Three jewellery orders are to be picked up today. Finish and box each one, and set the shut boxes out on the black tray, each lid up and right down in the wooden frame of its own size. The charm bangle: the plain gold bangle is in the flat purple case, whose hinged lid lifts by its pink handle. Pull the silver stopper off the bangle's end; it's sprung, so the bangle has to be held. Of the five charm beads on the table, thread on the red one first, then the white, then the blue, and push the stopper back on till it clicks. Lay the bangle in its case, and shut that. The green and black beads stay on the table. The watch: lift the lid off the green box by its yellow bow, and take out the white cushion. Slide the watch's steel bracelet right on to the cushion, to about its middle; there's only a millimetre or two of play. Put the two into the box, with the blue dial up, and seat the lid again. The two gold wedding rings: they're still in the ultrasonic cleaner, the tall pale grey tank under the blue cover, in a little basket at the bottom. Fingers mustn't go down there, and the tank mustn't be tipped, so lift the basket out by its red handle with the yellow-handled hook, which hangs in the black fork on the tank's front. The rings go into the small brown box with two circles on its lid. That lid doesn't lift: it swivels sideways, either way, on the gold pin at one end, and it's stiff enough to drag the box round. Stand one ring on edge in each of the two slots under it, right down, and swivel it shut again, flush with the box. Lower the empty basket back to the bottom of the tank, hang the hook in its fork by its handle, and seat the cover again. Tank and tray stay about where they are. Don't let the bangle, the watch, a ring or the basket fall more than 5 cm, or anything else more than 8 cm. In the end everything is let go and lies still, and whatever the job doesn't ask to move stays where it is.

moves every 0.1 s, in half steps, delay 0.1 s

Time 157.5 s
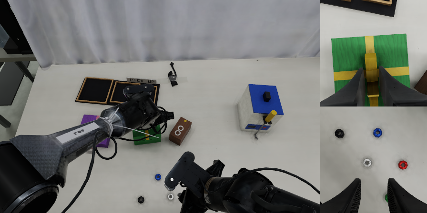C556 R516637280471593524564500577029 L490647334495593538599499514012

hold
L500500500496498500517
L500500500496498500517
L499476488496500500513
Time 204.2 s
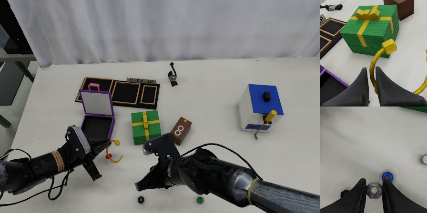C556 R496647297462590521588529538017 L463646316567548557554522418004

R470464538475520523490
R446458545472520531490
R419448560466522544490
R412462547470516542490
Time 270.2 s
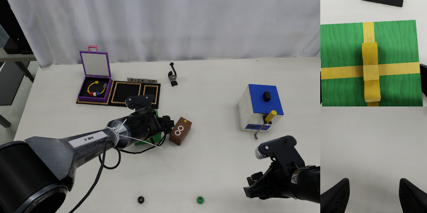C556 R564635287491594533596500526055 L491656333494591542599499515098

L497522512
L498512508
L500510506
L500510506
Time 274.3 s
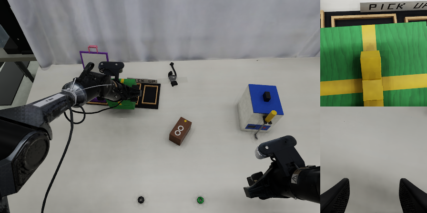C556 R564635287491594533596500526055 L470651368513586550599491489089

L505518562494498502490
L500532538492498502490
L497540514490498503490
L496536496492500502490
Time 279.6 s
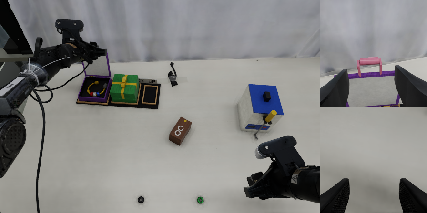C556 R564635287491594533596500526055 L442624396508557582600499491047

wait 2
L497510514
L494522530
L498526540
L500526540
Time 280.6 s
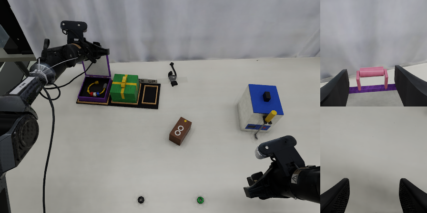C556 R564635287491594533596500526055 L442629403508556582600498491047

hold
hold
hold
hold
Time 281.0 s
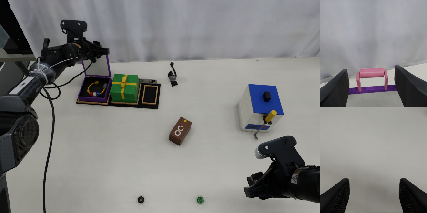C556 R564635287491594533596500526055 L442629403508557582600499491047

L500502500500500500495
L500500500500500500495
L500500500500500500495
L500500500500500500495
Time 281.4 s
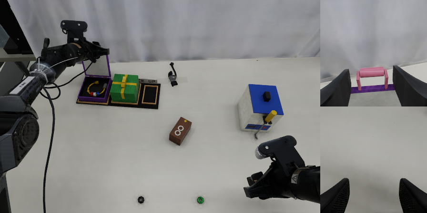C556 R564635287491594533596500526055 L442629403508557582600499491042

L500500500500500500495
L500500500500500500495
L500500500500500500495
L500500500500500500495
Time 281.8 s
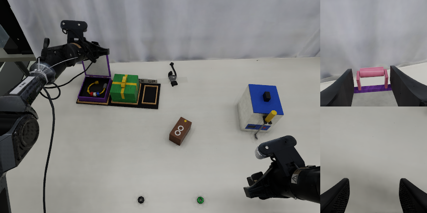C556 R564635287491594533596500526055 L442629403508557582600499491036

L500500500500500500495
L500500500500500500495
L500500500500500500495
L500500500500500500495
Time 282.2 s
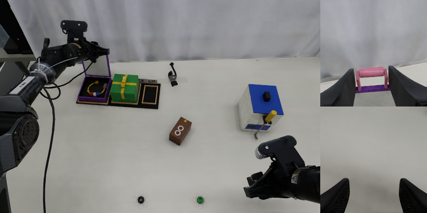C556 R564635287491594533596500526055 L442629403508557582600499491033

L500500500500500500508
hold
hold
hold
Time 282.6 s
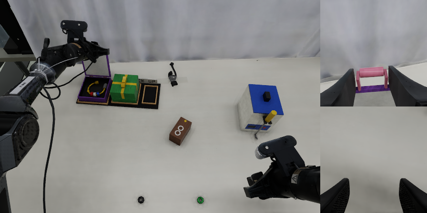C556 R564635287491594533596500526055 L442629403508557582600499491033

L497496478494500500500
L492490456488500501500
L490494428480500501500
L488498413474498501500
L487510405472498501500
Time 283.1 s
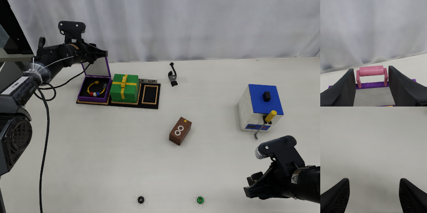C556 R564635287491594533596500526055 L441628396508562578600499490033

L487522403472498501500
L487536405472498501500
L487548409472500503500
L488562413470500504500
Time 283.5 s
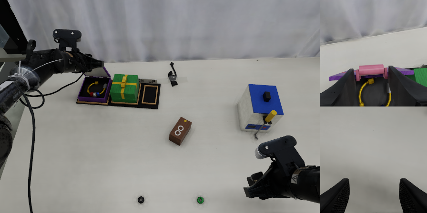C556 R564635287491594533596500526055 L440630382507571570600499491033

L488572417468500504500
L490586424468500502500
L490594430468500502500
L493602442468500504500
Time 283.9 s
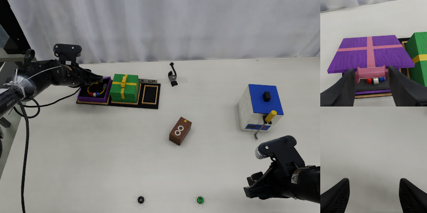C556 R564635287491594533596500526055 L439638371506580560600499491033

L494608454468500504500
L496600466470500504500
L499588476476500501500
L499554484484500501500
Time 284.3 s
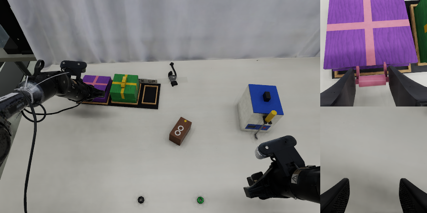C556 R564635287491594533596500526055 L438653364505588547600499491033

L499526490492500500500
L500510492
L500508492
L500508492
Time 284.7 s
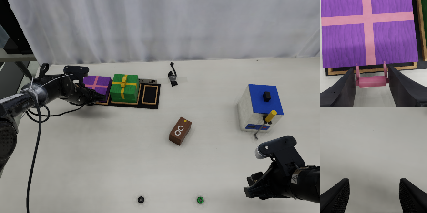C556 R564635287491594533596500526055 L438657364505590544600499491033

L500508492
L500508494
L500508494
L500508494
L500506494
L500506496
L500504496
L500504496
L500504498
L500504498
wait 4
L500500498500500500514
L500500498500500500514
L503474490502500500508
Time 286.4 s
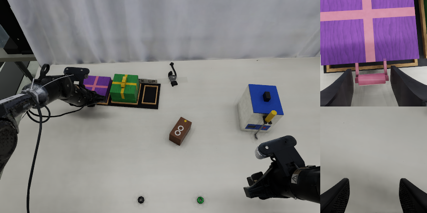C556 R564635287491594533596500526055 L438659361505591540600499491046

L505442486506502500500
L542436464514508499500
L577438446524516499500
L615460436532522496500
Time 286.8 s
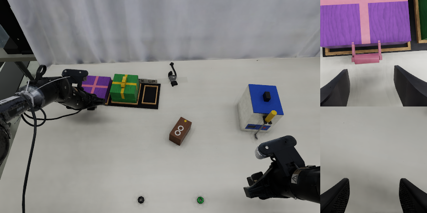C556 R564635287491594533596500526055 L442654354505591541599499489046

L633474439540526492500
L643490445545528488508
L650500448549530485508
L646502452547526484506
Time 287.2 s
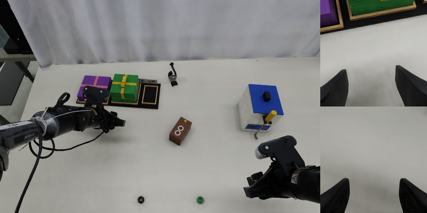C556 R564635287491594533596500526055 L461656342514585551597499475051

L638500455543522482500
L636500453541520482500
L636504449537520482500
L641492447539522482500
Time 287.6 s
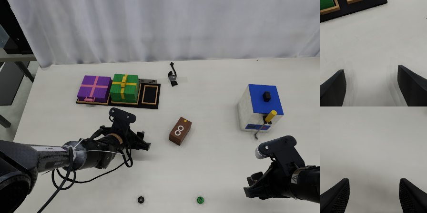C556 R564635287491594533596500526055 L486661330531570564591498459054

L644480449541522482500
L622470460537518482500
L597468469531514484500
L563470485523508489500
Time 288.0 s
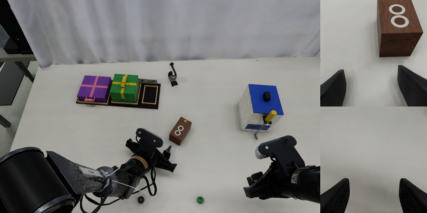C556 R564635287491594533596500526055 L507661320544557569585498447054

L542470498518504491500
L524472507514500493500
L517474511510500495500
L513476513510500495500
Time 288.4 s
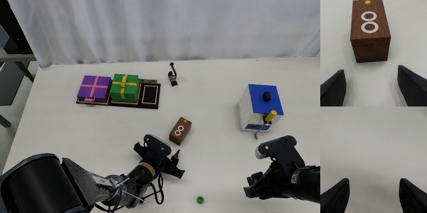C556 R564635287491594533596500526055 L510660318546554570584499446054

L511478513510500495500
L511478511510500495500
L511478511508500496500
L509480510508500496500
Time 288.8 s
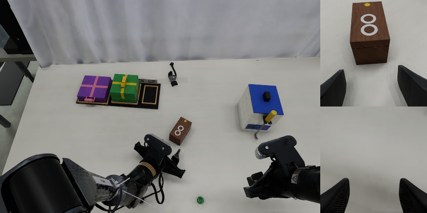C556 R564635287491594533596500526055 L510659318547553571584499445054

L506486508506498498500
L502490504
L502494502
hold
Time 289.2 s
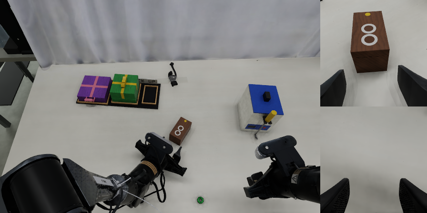C556 R564635287491594533596500526055 L511658320547550573584500446054

hold
L509506516
L518512531
L520520537
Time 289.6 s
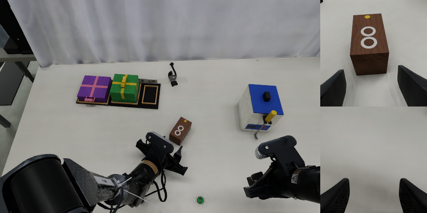C556 R564635287491594533596500526055 L513657322548548573584499446054

L516528533
L507528518496502504500
L502522508496502504500
L498516500496502504500
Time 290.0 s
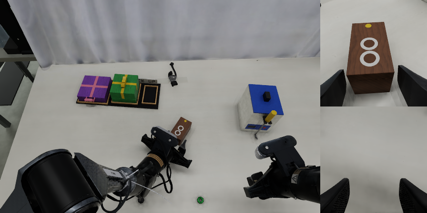C556 R564635287491594533596500526055 L516659326547548574585499447054

L496514498496502504500
L496514498496502504500
L496514498496502504500
L496512498
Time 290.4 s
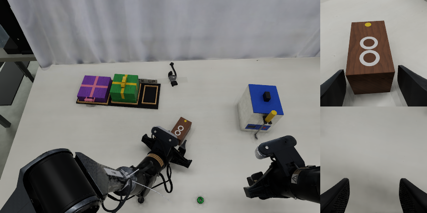C556 R564635287491594533596500526055 L516660326547549574584499446054

L498508498
L500504500498502500477
L500502500500500500477
L500500500500500500487
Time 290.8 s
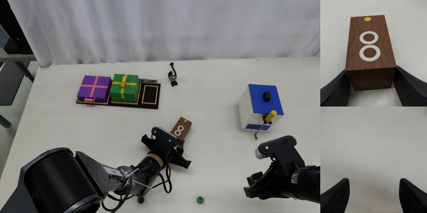C556 R564635287491594533596500526055 L515661326547550573584500446043

L500500500500500500490
L500500500500500498490
L500500500500500498490
R487506517496516500500 L506494494500504500490
R474512535490534503500 L511486487500506500490
R457518558486556503500 L530488468500520500490
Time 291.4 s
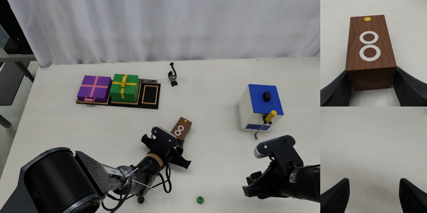C556 R562636288493595530598500520055 L516661326548550572584500445042

R444520573484570503500 L545490450500530500490
R440524573484578501500 L559492435500540498490
R441526569484582501500 L562492427500544498490
R441526563484582503500 L558494429500542498490
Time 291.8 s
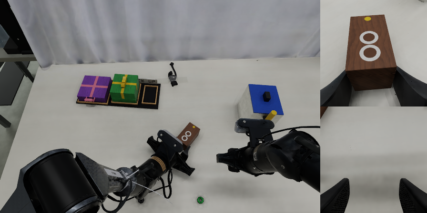C556 R554640299502597524599502485055 L522661320558550564575500433042

R441524559484584505500 L557494433500540500490
R441524555486584505500 L540500452500526498490
R443524553486584507500 L523506471500516498490
R450522543488574507500 L511504485500506498490
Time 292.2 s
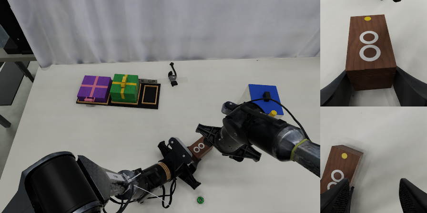C556 R545644311508599514582501443055 L529661311569550553561500421042

R456520532488562507500 L508504492
R473512513492538504500 L506504492
R486506501494520502500 L506504492
R494500494496508500500 L506504492
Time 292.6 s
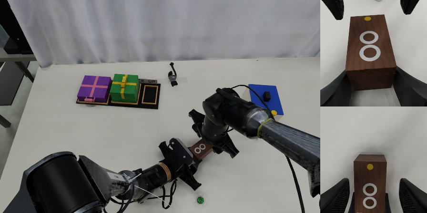C556 R539648317509599507559501419055 L529661311570550552560500420042

R496498494 L504504492
R496496494 L504504492
R496496494 L502504494
R496498494 L502504496
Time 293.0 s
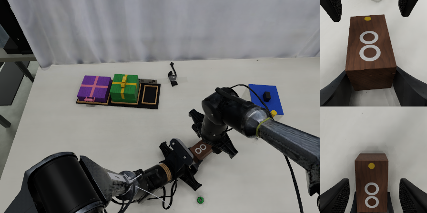C556 R539648316509599506559500419055 L530661311570549552560499420042

R496498496 L500504496
R498500498 L500504498
L498504498
hold
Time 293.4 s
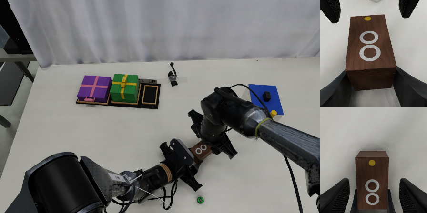C556 R538648316509599506558499419055 L530661310570549552560499420042

L498504498
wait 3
R504516508
R507534514502498500500
R507540514
R507540512
R510528507
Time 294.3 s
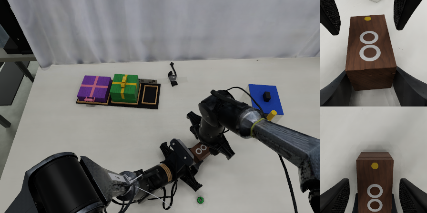C556 R537652317509599506559499419055 L530661310570549552560499420042

R512516505
R512508503
R512506503
R512506503
